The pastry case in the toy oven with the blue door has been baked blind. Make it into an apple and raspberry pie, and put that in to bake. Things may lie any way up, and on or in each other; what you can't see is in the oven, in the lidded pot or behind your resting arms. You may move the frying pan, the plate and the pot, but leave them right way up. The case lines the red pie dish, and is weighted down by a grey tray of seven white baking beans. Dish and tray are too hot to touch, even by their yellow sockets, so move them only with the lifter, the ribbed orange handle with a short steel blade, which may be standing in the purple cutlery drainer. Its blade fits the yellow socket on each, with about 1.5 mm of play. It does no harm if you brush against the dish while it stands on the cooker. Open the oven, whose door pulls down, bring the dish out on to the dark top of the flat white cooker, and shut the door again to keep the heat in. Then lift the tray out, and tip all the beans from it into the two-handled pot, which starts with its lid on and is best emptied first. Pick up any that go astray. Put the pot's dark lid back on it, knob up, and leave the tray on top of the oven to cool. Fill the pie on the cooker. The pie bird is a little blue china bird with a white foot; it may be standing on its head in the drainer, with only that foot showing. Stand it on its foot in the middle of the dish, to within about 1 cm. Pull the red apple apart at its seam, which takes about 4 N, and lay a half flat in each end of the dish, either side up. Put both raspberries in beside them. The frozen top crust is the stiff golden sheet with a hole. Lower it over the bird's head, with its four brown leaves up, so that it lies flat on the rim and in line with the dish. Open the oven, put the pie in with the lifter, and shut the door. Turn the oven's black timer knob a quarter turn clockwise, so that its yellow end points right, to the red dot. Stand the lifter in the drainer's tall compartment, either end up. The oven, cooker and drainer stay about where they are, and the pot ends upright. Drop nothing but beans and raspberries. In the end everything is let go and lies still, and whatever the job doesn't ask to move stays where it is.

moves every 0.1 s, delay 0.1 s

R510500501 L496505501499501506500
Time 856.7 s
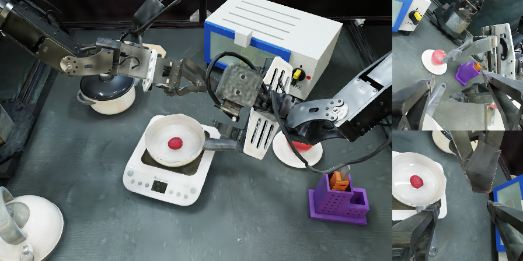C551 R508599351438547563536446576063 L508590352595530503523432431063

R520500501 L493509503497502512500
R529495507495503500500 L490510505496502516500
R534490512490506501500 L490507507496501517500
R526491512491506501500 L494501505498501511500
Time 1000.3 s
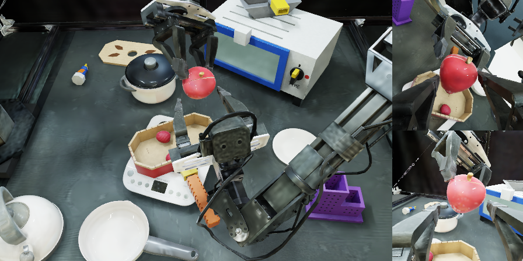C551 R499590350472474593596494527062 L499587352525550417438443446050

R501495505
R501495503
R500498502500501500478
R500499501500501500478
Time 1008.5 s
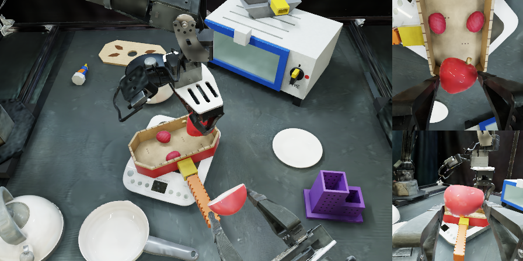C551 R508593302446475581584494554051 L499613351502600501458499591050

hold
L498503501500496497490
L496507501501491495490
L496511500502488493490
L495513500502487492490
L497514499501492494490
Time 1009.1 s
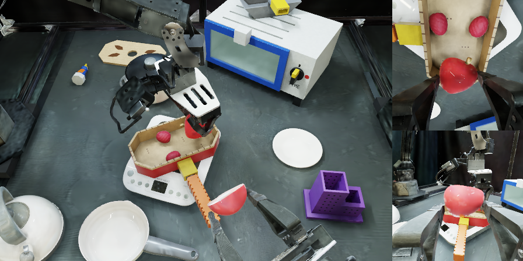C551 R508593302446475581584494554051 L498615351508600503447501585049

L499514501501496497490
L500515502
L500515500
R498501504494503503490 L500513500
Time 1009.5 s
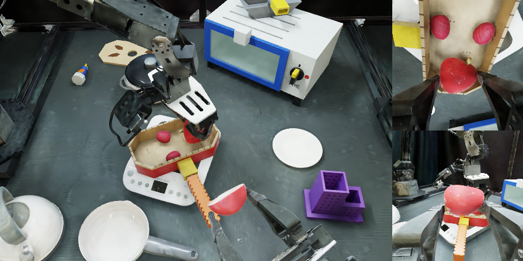C551 R508593302446475581584494554051 L497618351512599505443503582049

R495503508488505505490 L499511500
R492505512484508507490 L499508500
R490506514481510507490 L499508500
R490505514480511507490 L498508500
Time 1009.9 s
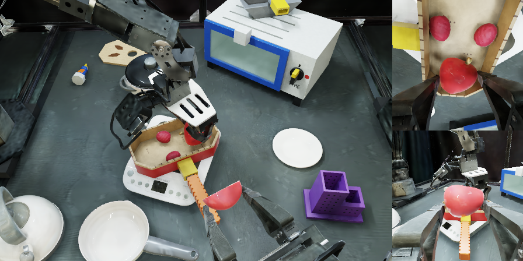C551 R506594305453484587587505548051 L497620351513599505443503582049

R490505514480510508490 L499507500
R491506513480510508490 L499505500
R490506514480510508490 L500503500
R490506513479510508490 L501501500500500500514
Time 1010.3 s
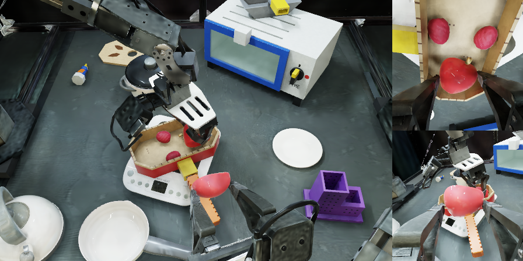C551 R502596310465502594591523534051 L497621351511599505443502582049

R489506513480510508490 L501500500500500500509
R489507513480510507490 L500500501500500500505
R490506512480510507490
R490506512480510508490
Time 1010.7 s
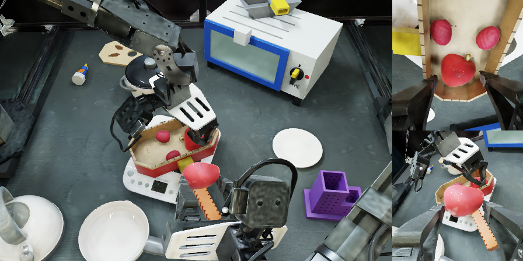C551 R499598315475522594592537515051 L497621351511599505443502582055

R489505512479510508490
R489503511479510508490 L500490501
R489501512479511509490 L500479501
R489498512479510509490 L494468507498497500500
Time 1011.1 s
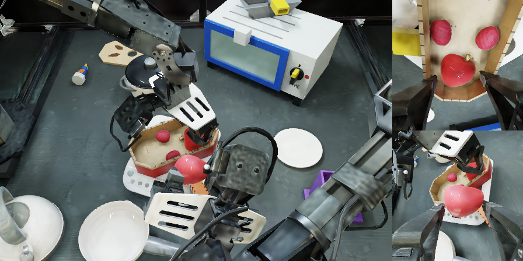C551 R495603319485543589589545494050 L496621351510599505443501582056

R489496511479510509490 L489460513496495500500
R492491506485506507490 L492468513496495499500
R493490505487506507490 L487480519495494500500
R493491503487505507490 L480487522493492501500
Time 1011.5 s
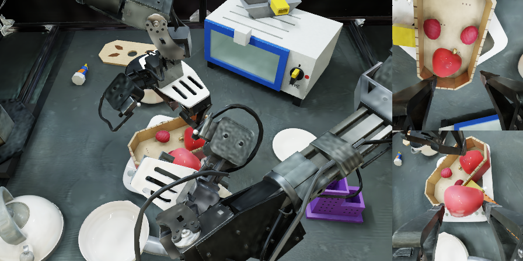C551 R492605323491559580584548475050 L493612354507600502439503579057

R492491505486506508490 L472490529492490503500
R494488504489504506490 L478493522494492502500
R494490505490505506490 L478493521494492503479
R494491506488506506490 L475493522493492503479
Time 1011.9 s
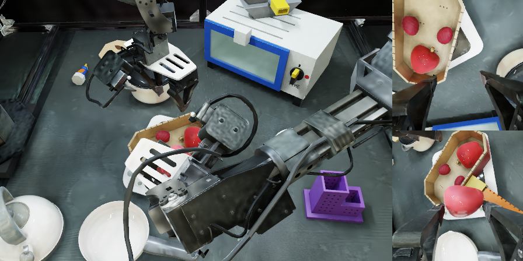C551 R490606325492568573580548464050 L485610363504600496431506572053

R493492506486506507490 L469493528491490504488
R495490506490504506490 L477494522494492503500
R495491506490505505490 L478494521494492503500
R496493504489505505490 L475494521493492503500
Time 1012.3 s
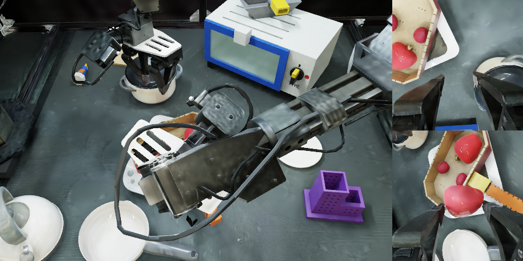C551 R487607327493576564575547453050 L477609371500599488424508564037

R494493505487506507490 L470494527491490504500
R495491506490505506490 L477495521493492503500
R495492506490505505490 L477496520494492503500
R495493505488505505490 L474497521493492504500
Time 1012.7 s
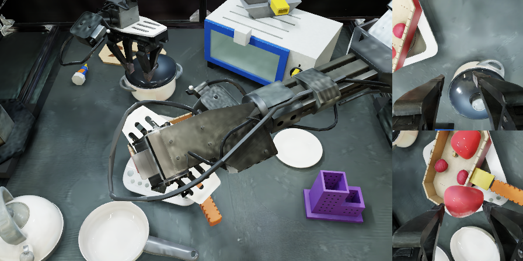C551 R486607329493583555569544443050 L468608379498598480417509555037

R494494506487506506490 L470497527492490504500
R496492506490505505490 L477497520494492503500
R495492505490505506490 L478499519494492503500
R495493504488505506490 L475501520492492503500
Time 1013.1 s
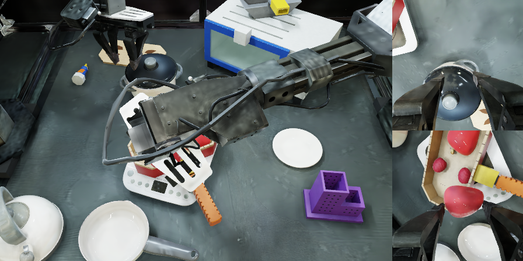C551 R484608332493589545564539434050 L460608387496596473412509546037

R493492505487506507490 L470503527491489504500
R496492505490505505490 L477503520493492503500
R496493505490505505490 L478506518493492504500
R495492504489505506490 L476509518492493504500
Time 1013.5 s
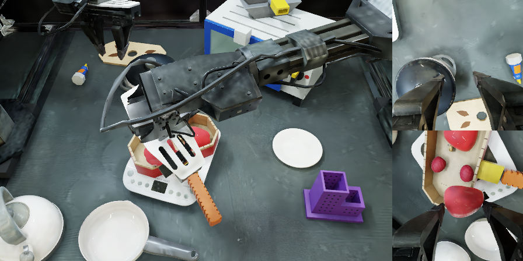C551 R482609334491593534558533425050 L452608396495594465407509536037

R494493505487506507490 L470511525491490505500
R495492504490505505490 L478508519494492503500
R495492505490505505490 L480510518494493503500
R495493504489505505490 L480513520493493503500
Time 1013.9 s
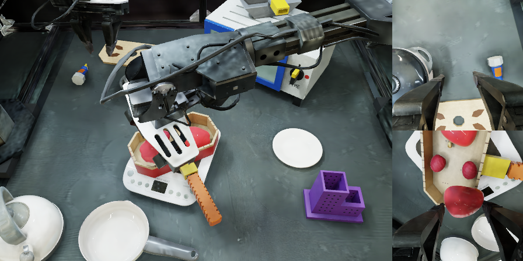C551 R480610336488596524552526419050 L443612403495590457404507526037

R493493505487506507490 L474516526492491504500
R495492504490505506490 L481511520495493503500
R496492505490506505490 L483512518496494502500
R496492502490505505490 L485513516495495502500
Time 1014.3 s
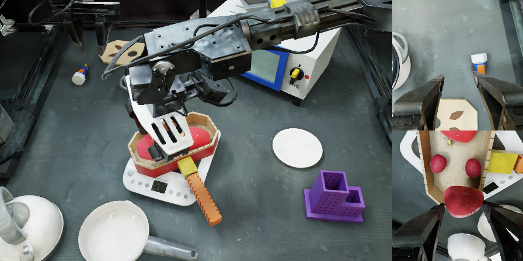C551 R478611338485598513546518413050 L435617410495586450401504516037

R496492502490505505490 L483514518495494502500
R496492503491505505490 L485512516496495502500
R496491503492504504490 L489510513497496501500
R498491500494502504490 L494505509
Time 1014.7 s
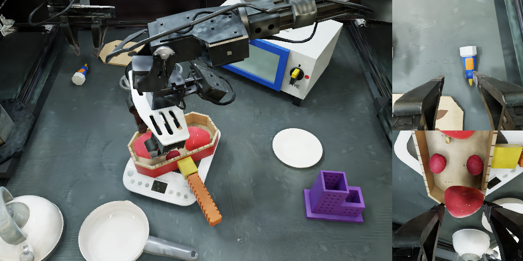C551 R476612339482598504541511409050 L430622415496583445400501510037

R498491500495502504490 L495504507499499500500
R498490500495502504490 L495504506499499500500
R498491500494503503490 L495504506498499500500
R497490501494502503490 L495504507499498500500
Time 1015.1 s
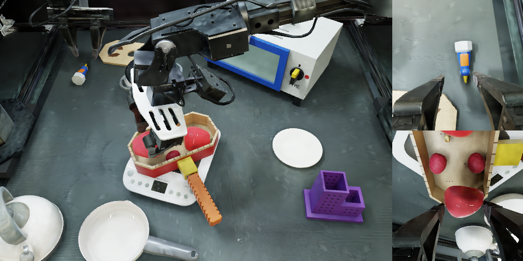C551 R475612340480598500538507408050 L428625416496582443400500508037

R498491501494502504490 L496504506499498500500
R497491501494502504490 L495503507
R498490500496502503490 L496502506499499500500
R499490499497501503490 L498500505
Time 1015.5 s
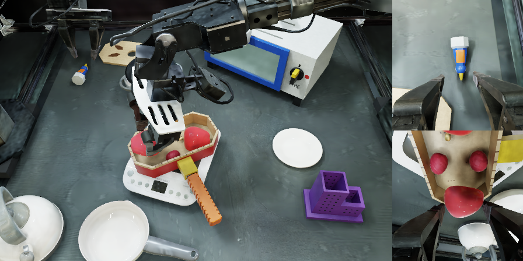C551 R475613341478597495535503406050 L427626418496582442400500506037

R500489498498501503490 L499499502
R500490498 L500498502
R500490498 L500498502
R500489498 L500498501
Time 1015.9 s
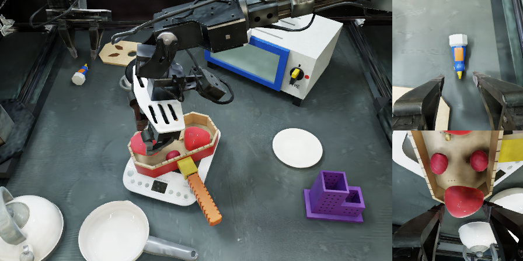C551 R474612341477597494534502406050 L426627419496581442400499505037

R499492498
R500497499
hold
hold
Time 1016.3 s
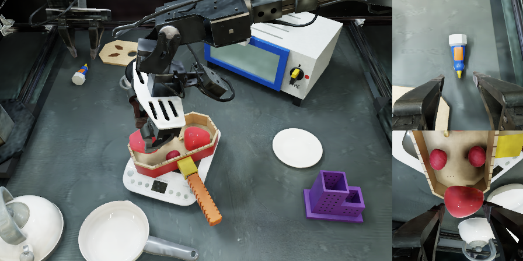C551 R474610341476597493534502406050 L426627419497581442400500506037

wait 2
R502507502498498501490 L498503494
R504513503496497503490 L498507488
R504518504496497503490 L497511484
R503517505497498503490 L497511484
R502512502498498502490 L498509488
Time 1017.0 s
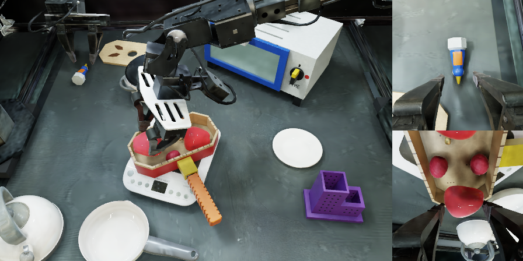C551 R475614342474596489537499407050 L425629416497581442400500505037

R502510500 L499507490
R501509499 L500507490
R501508500 L501506490
R500506500 L501506491
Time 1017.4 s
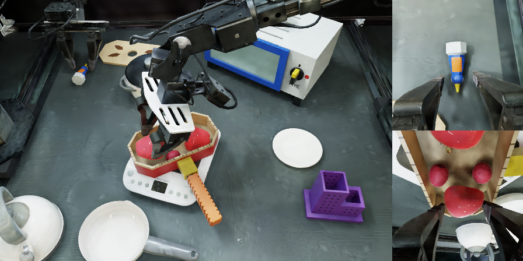C551 R476617342472595487538499407050 L425632414498581442400500504037

R500509499 L501503493
R500511501 L500501494
R501512500 L500501496
R501511500 L500501496
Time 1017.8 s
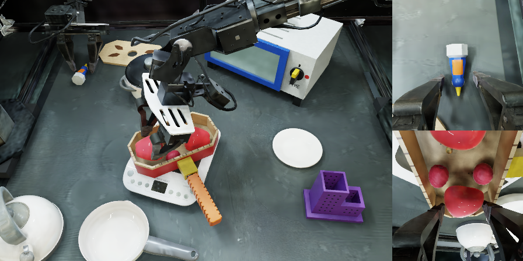C551 R476618342471595487538499407050 L425633413498581442400500504037

R502511501 L501501496
R502510500 L500501496
R502509500 L500500496
R501509500 L500500498500501500471
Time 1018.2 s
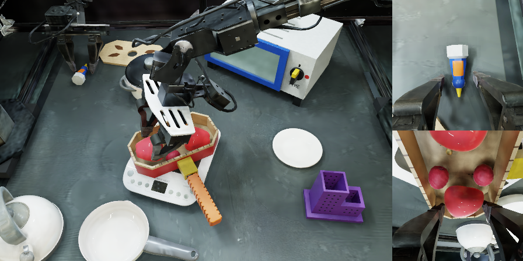C551 R476618342471595487538499407050 L425633412497581442400500505037

R502509500 L500500499500501500471
R501508500 L500499500500501500483
R501508500 L500499500500500500490
R500504500 L500499500500500500490
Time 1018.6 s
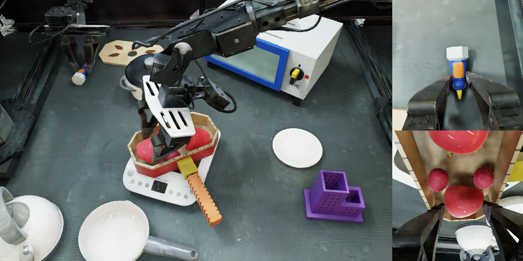C551 R476620342472595487538499408050 L425633412497581442400500506018

R500502500 L500499500500500500491
hold
hold
R500500500500500501514
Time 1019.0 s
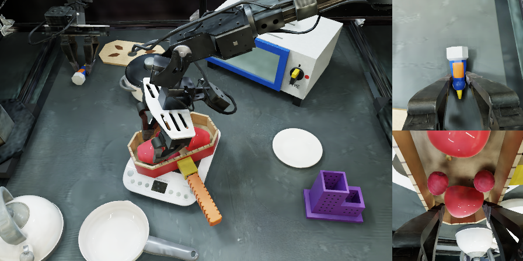C551 R476621342472595487538498408050 L425633412497581442400500506018

R500499500500500500509
R500499500500500500506
hold
hold
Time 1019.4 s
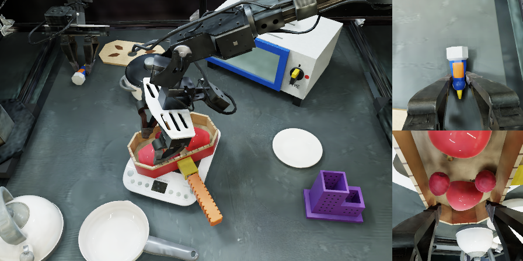C551 R476621342472595487538499408059 L425633412497581442400500506018

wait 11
L500490500
L500478501501500500490
R500491499 L500473503508503501490
R499481499 L501475506515506502490
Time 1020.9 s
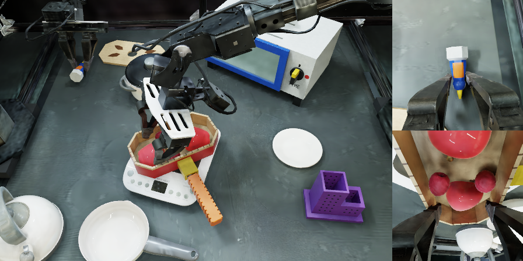C551 R476621342473595487538498408059 L425629412496582442400500506018

R499470495500499501500 L503481507520509502490
R499460489500498502500 L504486507521510501490
R500467475500495502500 L504489507519509500490
R502479463500493502500 L505491507517508500490
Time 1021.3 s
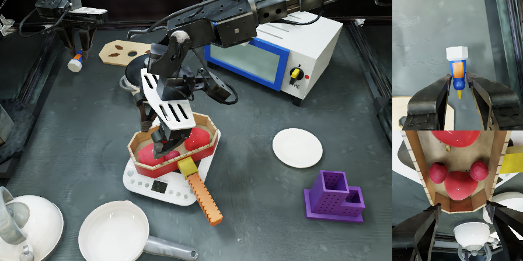C551 R477614341474596487540498408059 L426622414490592463401496516018

R502488459500492502500 L505493506514506500490
R503491457500492502500 L506492507514506500490
R502493458500492502500 L507491507514507499490
R502494460500493501500 L508492507514507498490
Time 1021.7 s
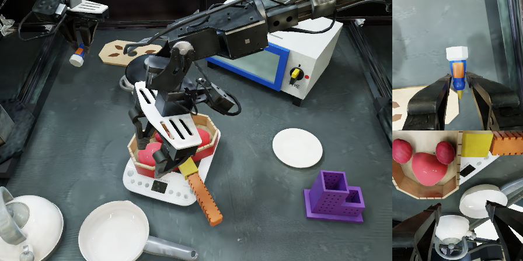C551 R478611327475595484549498413059 L428618415488597481403493523018

R503497459500493500500 L511491506514508498490
R503500458500493500500 L512490506515508497490
R503503462500493500500 L512491505513508498490
R503504469500494500500 L515489505514509497490
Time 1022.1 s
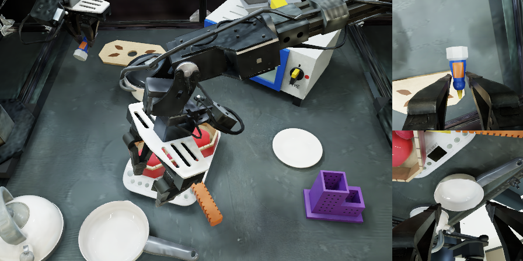C551 R479609313475595482557499418059 L432614417490600498405491530018

R502503474500495500500 L518487505516511496490
R501502484 L523485503518513494490
R501503492 L526484502518514493490
R500503498 L528484500517514492490
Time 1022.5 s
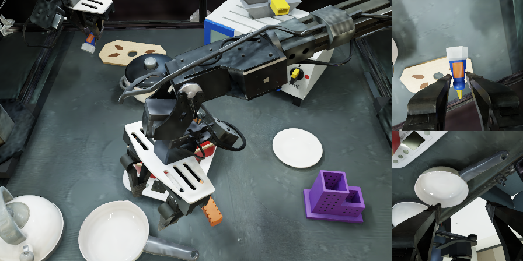C551 R480609305476595480561499421059 L438609417497598518409490541018

R499503500 L529484498517514492490
R499503500 L530484494516515492490
R499503500 L532483492515516491490
R500502499 L533484489514517491490
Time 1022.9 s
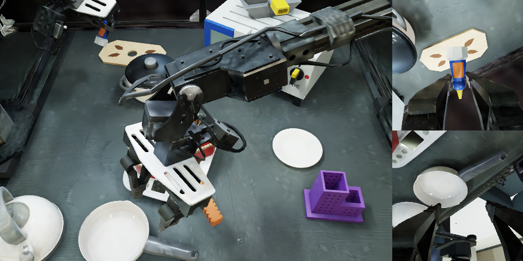C551 R480609305476595480561499421059 L448603415512592536416490554018

L534485486513517491490
L533486482512517491490
L533486479512518490490
L533487476511519490490
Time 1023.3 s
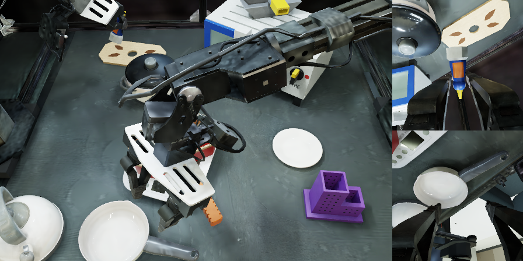C551 R480609305476595480561499421059 L459597409530584546427489568018

L533488474510519490490
L523492482506513494490
L521494480506513494490
L522493476506515493490
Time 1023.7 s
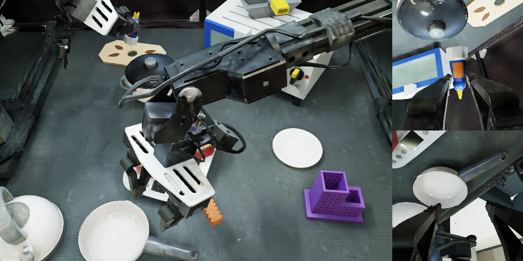C551 R480609305476595480561499421059 L468592401547575546440489579018

L519495479505513494490
L519496476504514494490
L520496472505516493490
L517497476504513494490
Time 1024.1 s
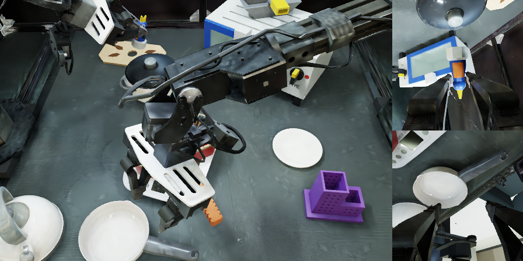C551 R480609305476595480561499421059 L473590393560568542452488587018

L516498472504514494490
L517498468504517494490
L513500474503514496490
L512501471502515496490
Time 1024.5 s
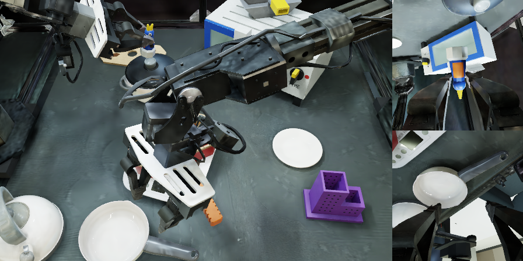C551 R480609305476595480561499421059 L478588383572561534467488594018

L511501466502518494490
L509502473501514496490
L508504470501516496490
L507506466501519496490
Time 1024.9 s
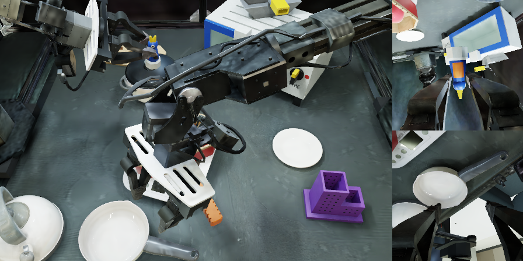C551 R480609305476595480561499421059 L481587374580555522482488598018

L507510459500523495490
L507513458500524495490
L508522462499523497490
L509526468497520497490
